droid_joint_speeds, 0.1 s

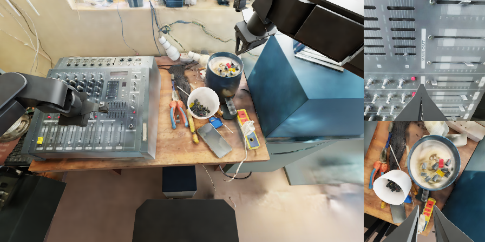R joints -68 32 72 -80 -70 -17 77, 675 -165 277, 25 13 -96, 46 -89 0, 20. L joints 27 -50 -33 90 25 -66 -62, 503 337 139, 21 -1 -98, -98 -2 -21, 0. Torso joints 20. Base. Camera 220 24 611, 50 0 -87, 0 -100 0

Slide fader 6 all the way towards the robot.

[0.00, 0.00, 0.00, 0.00, 0.00, 0.00, 0.00, 0.80, -0.03, 0.03, 0.00, -0.02, -0.01, 0.00, 0.00, 1.00, 0.000, 0.000, 0.000, 0.00]
